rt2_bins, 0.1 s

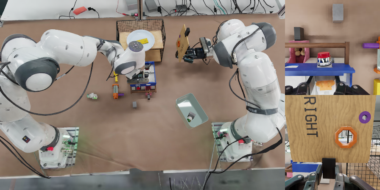R 500 -237 137, -3 100 0, 100 3 0, 27. L 346 37 82, 0 0 -100, -4 100 0, 38. Camera -185 17 1055, 40 -1 -91, -4 -100 -1

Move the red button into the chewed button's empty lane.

0 128 128 128 128 128 128 255 130 128 128 128 129 126 254
